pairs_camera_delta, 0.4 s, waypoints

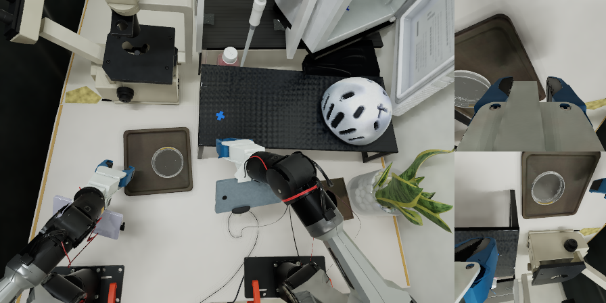R -11 -17 703, -38 -15 91, -92 11 -37, 0. L -295 46 764, -9 -21 97, -94 -30 -15, 39. Camera 854, 13 -24 -96

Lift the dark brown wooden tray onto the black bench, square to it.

R: position x=+0 y=+0 z=+0 | L: position x=-4 y=+17 z=+19 rotation rx=+2.0 ry=+10.0 rz=-21.7 grip=+1
